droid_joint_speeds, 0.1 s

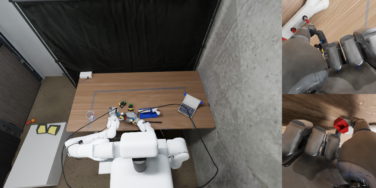R joints -68 0 -27 -99 -66 4 18, 411 162 15, -2 59 -81, -100 -2 1, 26, tips -61 -146 232, -59 -181 233, -30 -144 134, -9 -147 131, 10 -154 123. L joints 39 67 64 -143 86 60 -64, 412 233 96, 1 31 -95, 96 28 10, 5, tips -55 161 218, -55 175 221, -30 153 127, -9 155 123, 10 161 115. Camera -190 -2 1392, 54 -2 -84, -5 -100 -1

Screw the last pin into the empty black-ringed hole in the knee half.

[0.00, 0.00, 0.00, 0.00, 0.00, 0.00, 0.00, 1.00, 0.000, 0.000, 0.000, 0.000, 0.000, 0.000, 0.000, 0.000, 0.000, 0.000, 0.000, 0.000, 0.000, 0.000, 0.000, 0.03, -0.02, 0.02, 0.06, -0.02, 0.01, 0.09, 1.00, 0.000, 0.000, 0.000, 0.000, 0.000, 0.000, 0.000, 0.000, 0.000, 0.000, 0.000, 0.000, 0.000, 0.000, 0.000]
